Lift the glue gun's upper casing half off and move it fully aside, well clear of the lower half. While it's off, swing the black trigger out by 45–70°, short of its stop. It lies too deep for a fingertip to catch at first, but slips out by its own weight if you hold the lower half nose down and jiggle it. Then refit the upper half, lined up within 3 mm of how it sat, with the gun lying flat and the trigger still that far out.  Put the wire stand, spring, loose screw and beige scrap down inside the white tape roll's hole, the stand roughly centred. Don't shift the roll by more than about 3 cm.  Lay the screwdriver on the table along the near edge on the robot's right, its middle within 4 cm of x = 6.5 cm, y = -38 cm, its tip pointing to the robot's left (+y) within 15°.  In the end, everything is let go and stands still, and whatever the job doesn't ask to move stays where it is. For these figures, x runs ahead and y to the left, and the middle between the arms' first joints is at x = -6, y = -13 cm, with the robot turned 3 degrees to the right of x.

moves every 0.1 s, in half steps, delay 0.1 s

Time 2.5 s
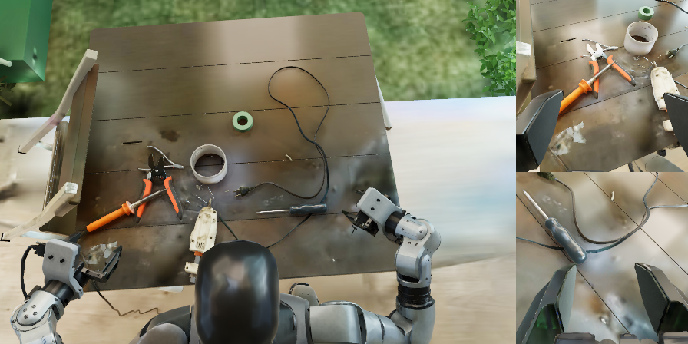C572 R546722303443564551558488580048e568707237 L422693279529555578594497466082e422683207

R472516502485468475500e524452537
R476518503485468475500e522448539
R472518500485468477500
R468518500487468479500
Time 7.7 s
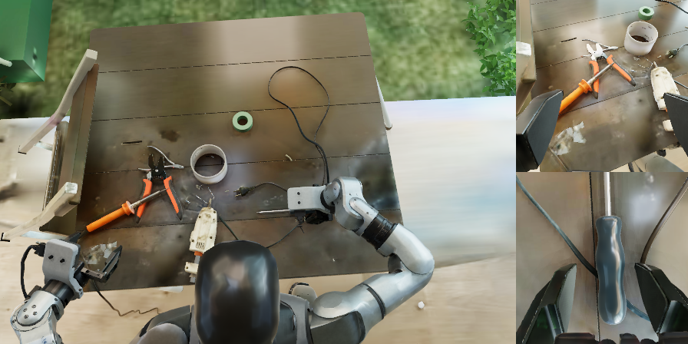C572 R525742303466594500500500600048e566692267 L422693279529555578594497466082e422683207

R499492510
R500492508
R500494508
R500494508
R500494508
R500494506
R498494506
R498494506
R500494506
R500496504
R500496504
R500496504
R500496504
R500496504
R500496504
R500496504
R500496504
R500496504
hold
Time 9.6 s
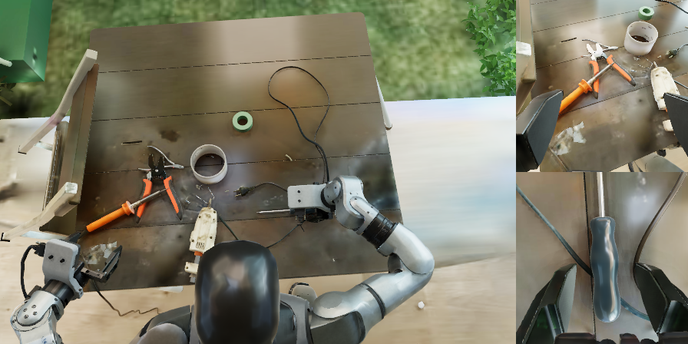C572 R525742304465594501500499600048e566692267 L422693279529555578594497466082e422683207

hold
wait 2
R500500500500500500460
R500500500500500500460
R500500500500500500466
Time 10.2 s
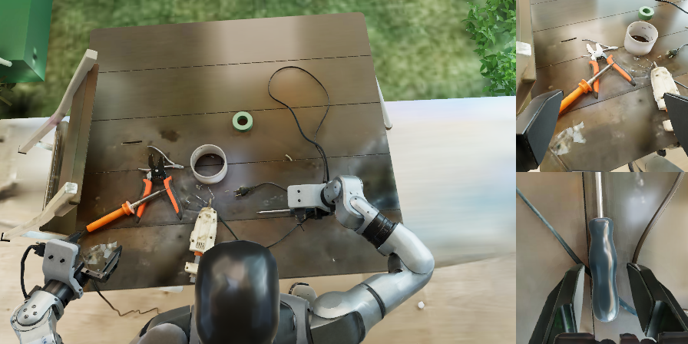C572 R525741305465594501500499600030e566692267 L422693279529555578594497466082e422683207

R500500500500500500476
R500500500500500500476
R500500500500500500476
R510490493
R521478483
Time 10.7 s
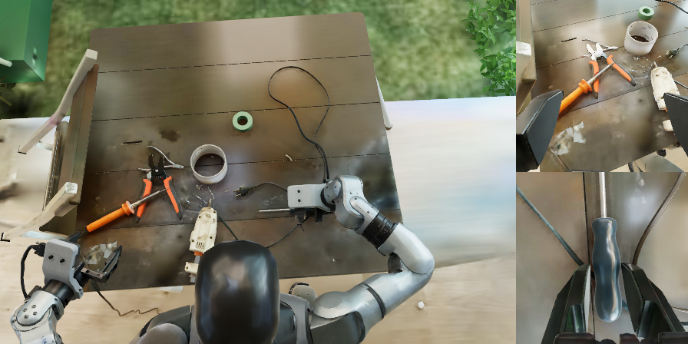C572 R525741305465594501501499600025e567692266 L422693279529555578594497466082e422683207

R538472466498496500490
R545474452498494502490
R538480456498494504490
R536484456500494506490
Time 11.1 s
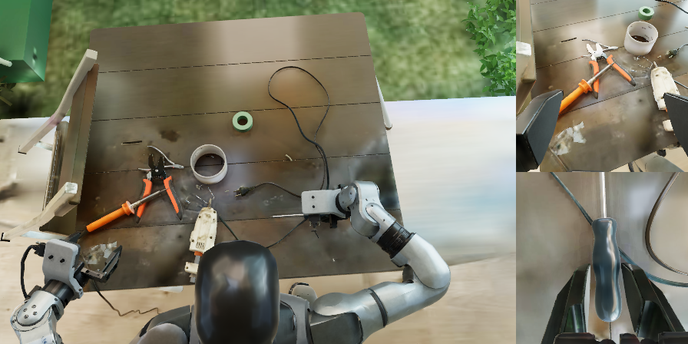C572 R534738299468595501501499600025e571686259 L422693279529555578594497466082e422683207

R540486456502494506490
R555488449500494504490
R526488469502492506490
R524492471504494508490
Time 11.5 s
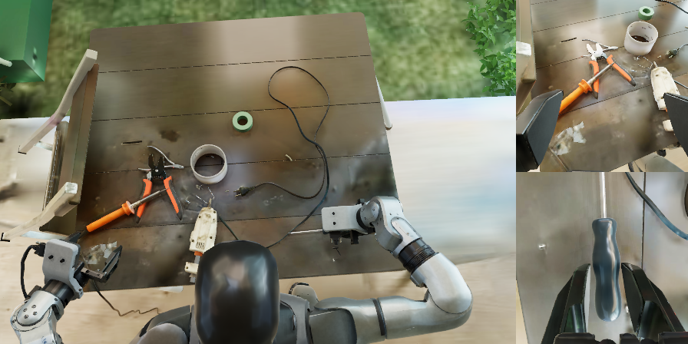C572 R544736290469595499498501600025e573675250 L422693279529555578594497466082e422683207

R536498466504496508490
R557500451
R540500462501498510490
R536508464500500508490
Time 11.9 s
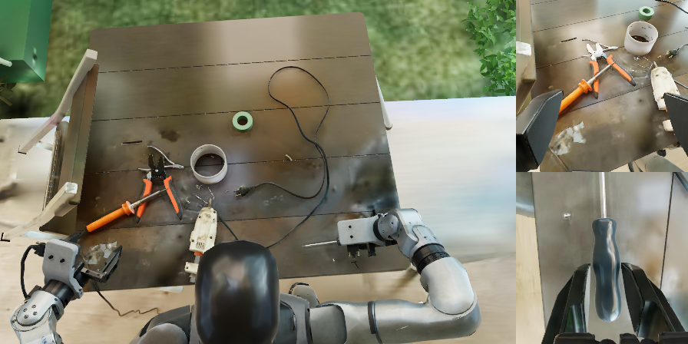C572 R551736284469595499494499600025e570663248 L422693279529555578594497466082e422683207

R534512464498502506490
R534512466
R530510472
R525512475494502498490
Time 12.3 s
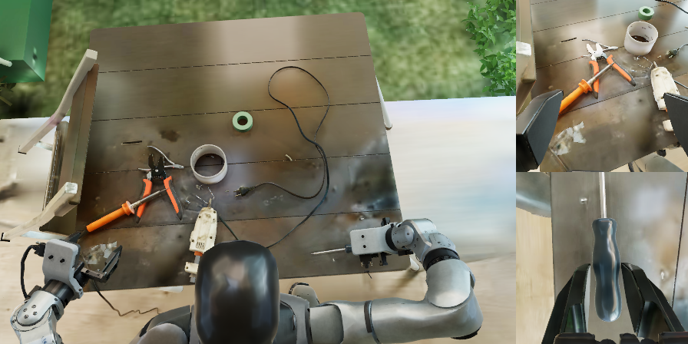C572 R556736280465594500493497600025e568660248 L422693279529555578594497466082e422683207

R523514477494502498490
R523514479494502498490
R521514479494504500490
R519512481496504498490
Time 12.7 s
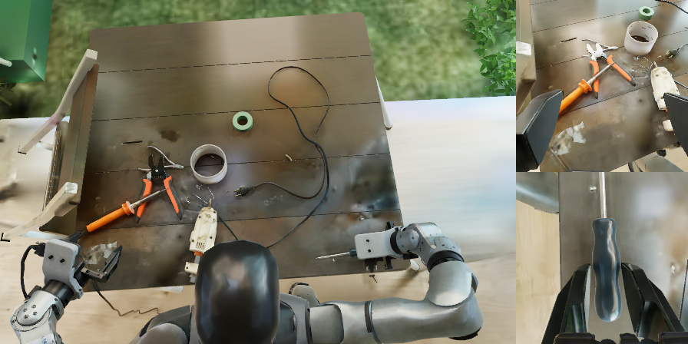C572 R558738278465594499492498600024e569661248 L422693279529555578594497466082e422683207

R515516483496504498490
R511518485494504498490
R511516487494504500490
R513510489496504498490
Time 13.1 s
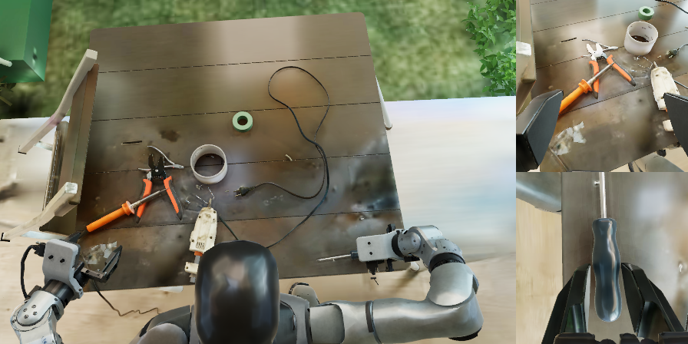C572 R559739277464593499492497600024e569662248 L422693279529555578594497466082e422683207

R511506489
R509504486494502498490
R509506486494504498490
R509506486494504498490
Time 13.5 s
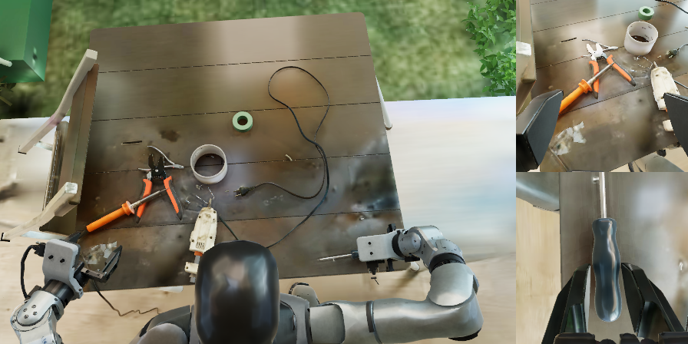C572 R559740278465594500492497600024e570662248 L422693279529555578594497466082e422683207

R509504488496504498490
R507504488494504498490
R507504488494504498490
R507506486494504500490
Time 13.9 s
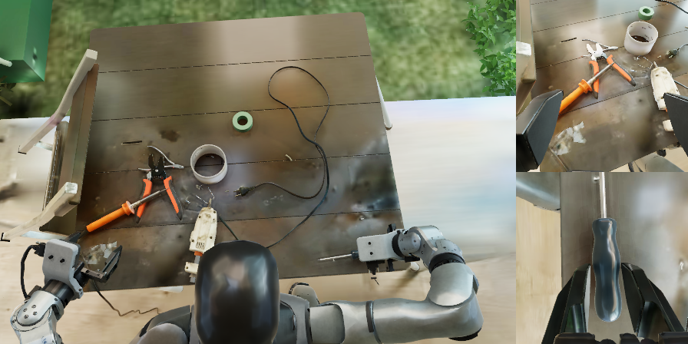C572 R559740277465594500492497600024e569662248 L422693279529555578594497466082e422683207

R507506488
R509504488
R509506488
R509506488
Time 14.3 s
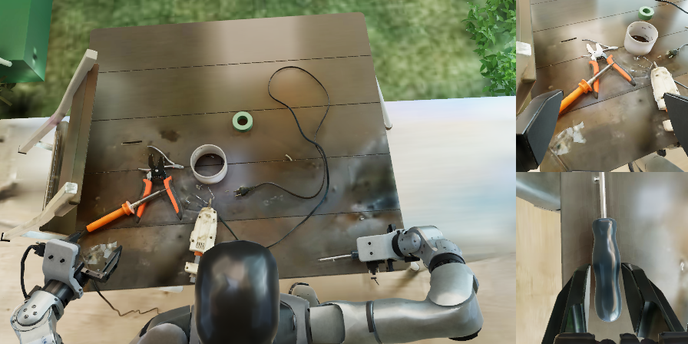C572 R559740277465594500492497600024e570662248 L422693279529555578594497466082e422683207

R509506488496504498490
R509504488496504498490
R509504488494504498490
R509506486494504498490
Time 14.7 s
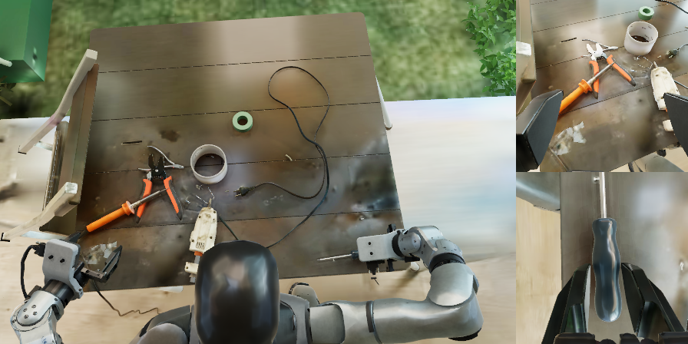C572 R559740277465594500492497600024e570662248 L422693279529555578594497466082e422683207

R509506488494504498490
R507506490
R507504488
R507504490
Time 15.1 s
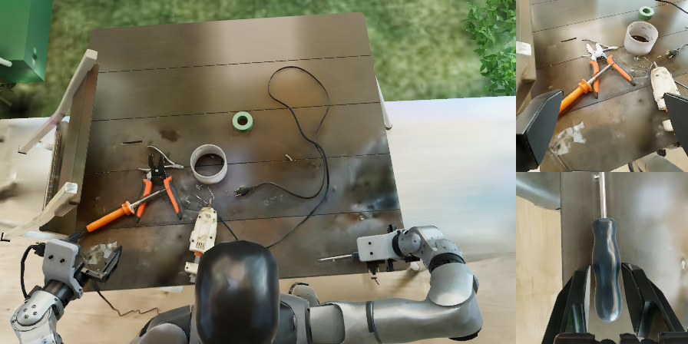C572 R559740277465594499492498600024e569662248 L422693279529555578594497466082e422683207

R507504490
R507504488
R507504490
R507504490496502500520
R507504488496502500520
R507504490496502500517
R509504490
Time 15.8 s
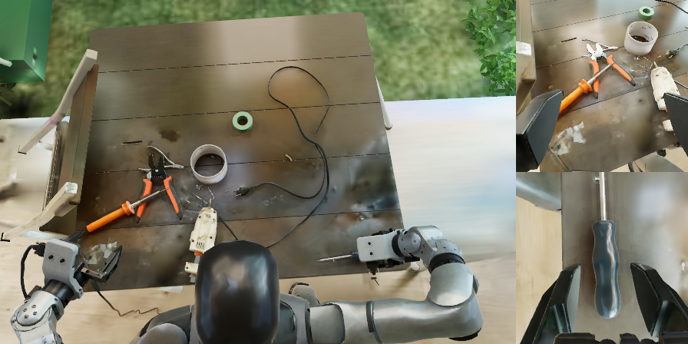C572 R559740277465594499492498600042e570662248 L422693279529555578594497466082e422683207

R509506490496504498500
R509504490
R507504490
R507486490
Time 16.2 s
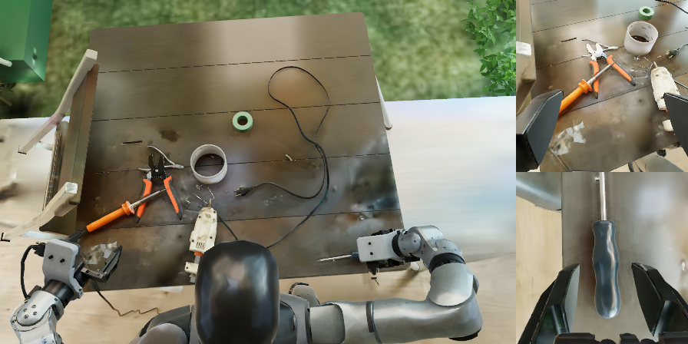C572 R559740277465594499492498600043e569662248 L422693279529555578594497466082e422683207

R507470488496504500500
R502454498496508502500
R496448508498514508500
R488458529497524514500
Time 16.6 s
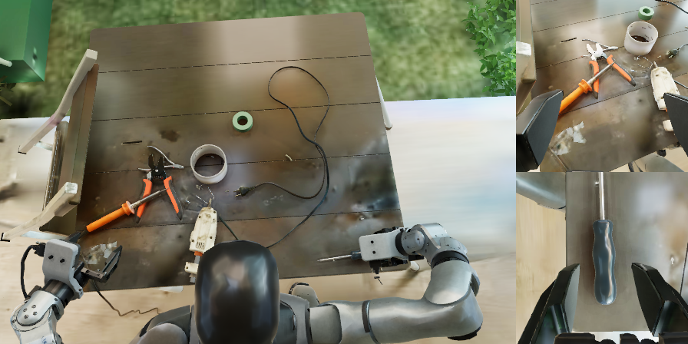C572 R560734278466594499491498600043e567658248 L422693279529555578594497466082e422683207

R485468547499532518500
R482486567503538520500
R480492577503542520500
R489498553501530514500
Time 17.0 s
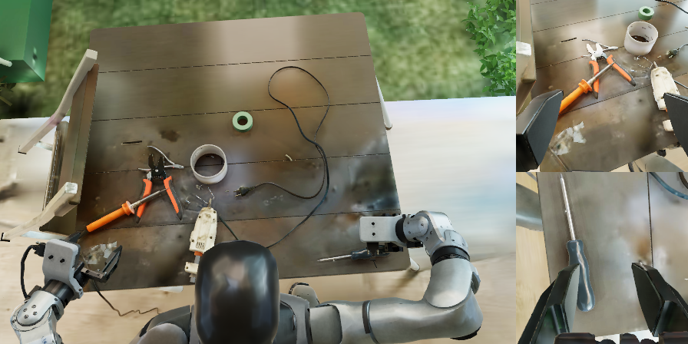C572 R556729286456590506507497600043e567659248 L422693279529555578594497466082e422683207

R489498555501530512500
R485500563501534512500
R485502553501530510500
R483504551498528502500
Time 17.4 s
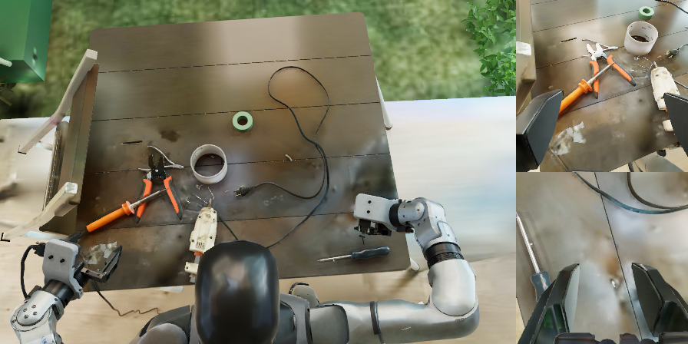C572 R551729297449584516524496597043e572668248 L422693279529555578594497466082e422683207

R475506551494528500500
R469510550494528502500
R472516543488530495500
R466522542486530491500
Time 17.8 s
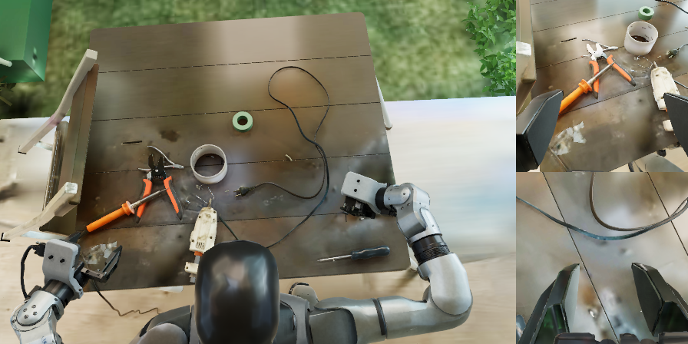C572 R545728308449583525538496592043e573678252 L422693279529555578594497466082e422683207

R457524546486530491500
R462526544485532489500
R462528544485532489500
R461526546485532489500
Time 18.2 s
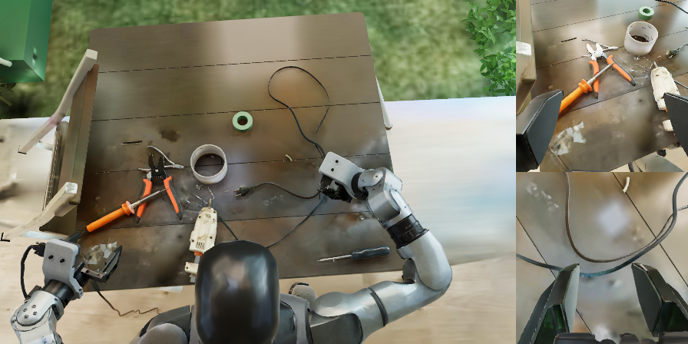C572 R535729318455585528551499586043e569686263 L422693279529555578594497466082e422683207

R465526546487532489500
R470522542489530489500
R474518537491526489500
R482514531492522492500
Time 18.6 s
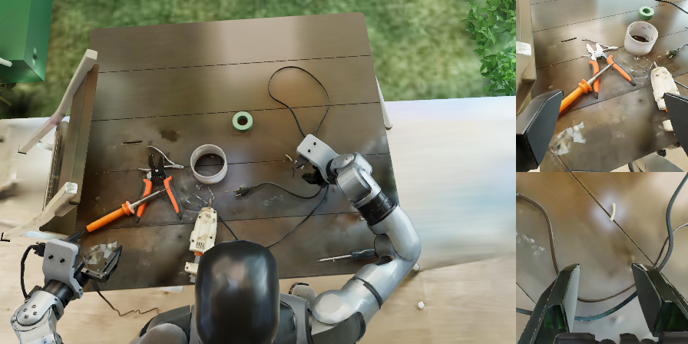C572 R526732326463588530565501576043e560690275 L422693279529555578594497466082e422683207

R491510520494514494500
R493508516496512494500
R491506516496508496500
R487506515496508496500
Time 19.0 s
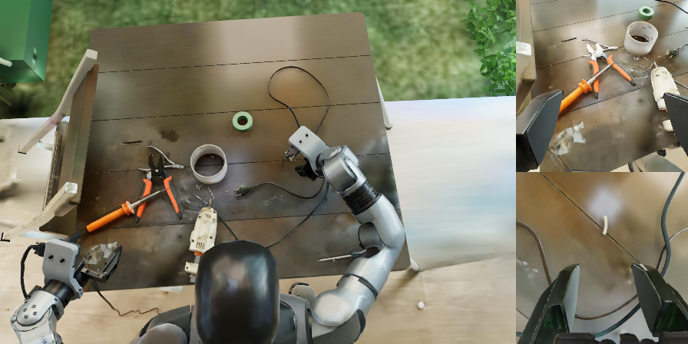C572 R523733330468590530571502570043e554691280 L422693279529555578594497466082e422683207

R493504516498506496500
R491504512498506496500
R491502512498506496500
R489504511498506496500e483486511
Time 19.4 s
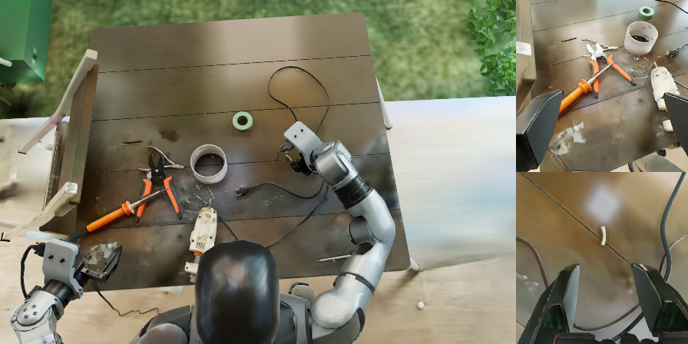C572 R521733333470590530574502567043e550691283 L422693279529555578594497466082e422683207

R491502512e487486509
R490504501
R492504498
R494500498
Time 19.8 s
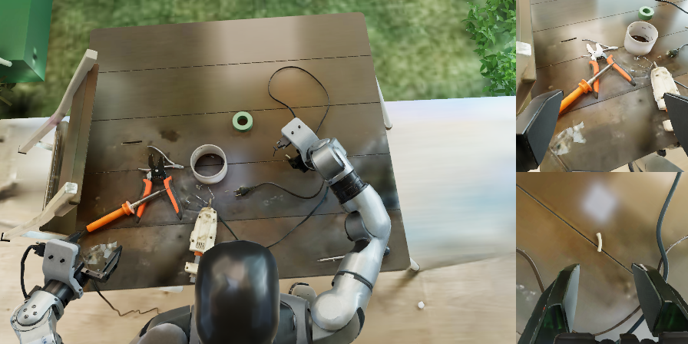C572 R521734335473591531576500565043e548689284 L422693279529555578594497466082e422683207

R494500498
R494500498
R494500498
R494500498
R494500500
R496500500
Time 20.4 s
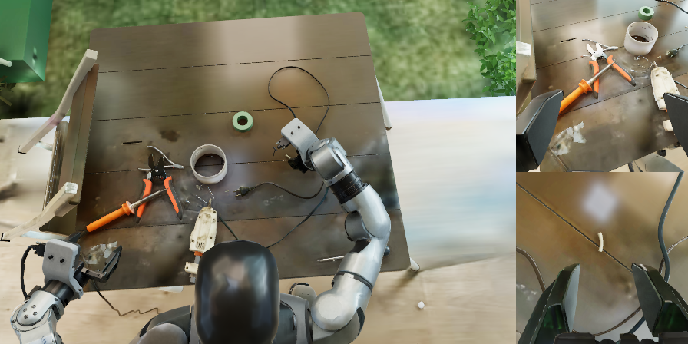C572 R521734334473591531576501565043e548689284 L422693279529555578594497466082e422683207

hold
hold
hold
R492516506500498500477
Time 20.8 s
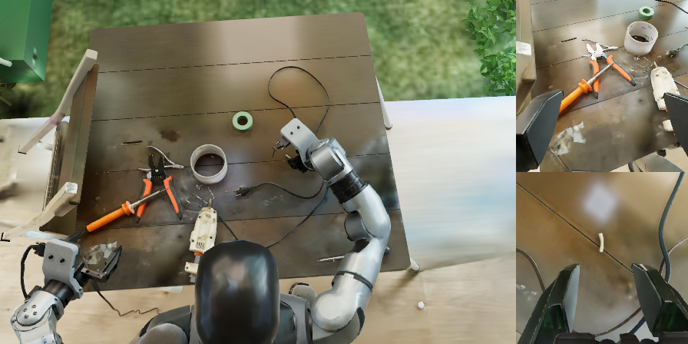C572 R520734334473591531576501565043e548689284 L422693279529555578594497466082e422683207

R488532507502498500477
R491530510502500500486
R499528510
R499526510
